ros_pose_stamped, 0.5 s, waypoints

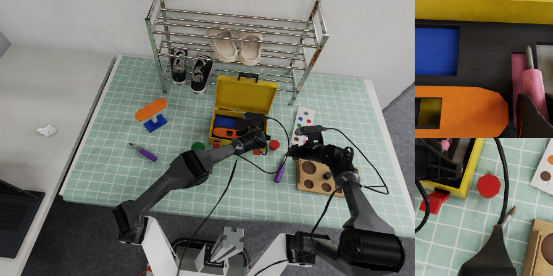R 318 -276 147, 52 12 -85, 24 -97 1, 56. L 431 -116 40, 58 -5 -81, -6 -100 2, 16. Camera -117 40 910, 50 3 -87, 11 -99 3
right_pose: {position: {x: 0.3177, y: -0.2758, z: 0.1472}, orientation: {x: -0.954, y: -0.115, z: -0.276, w: 0.030}}
right_gripper: {position: 0.0563}
left_pose: {position: {x: 0.4306, y: -0.1161, z: 0.0401}, orientation: {x: 0.952, y: -0.027, z: 0.305, w: 0.019}}
left_gripper: {position: 0.0156}

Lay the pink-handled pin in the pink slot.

right_pose: {position: {x: 0.3175, y: -0.2758, z: 0.1472}, orientation: {x: -0.954, y: -0.115, z: -0.276, w: 0.030}}
right_gripper: {position: 0.0564}
left_pose: {position: {x: 0.4296, y: -0.1130, z: 0.0332}, orientation: {x: 0.953, y: -0.025, z: 0.302, w: 0.012}}
left_gripper: {position: 0.0000}
